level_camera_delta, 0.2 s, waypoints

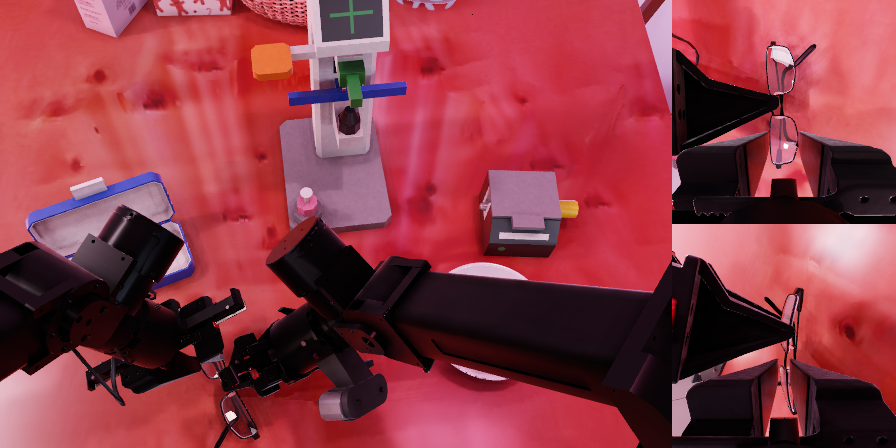R -106 659 179, -72 66 -22, 52 72 46, 11. L -135 655 200, 36 93 6, -87 36 -33, 28. Camera 711, 0 88 48, 100 0 0

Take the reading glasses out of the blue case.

R499502501501502500489 L499500500500500500472
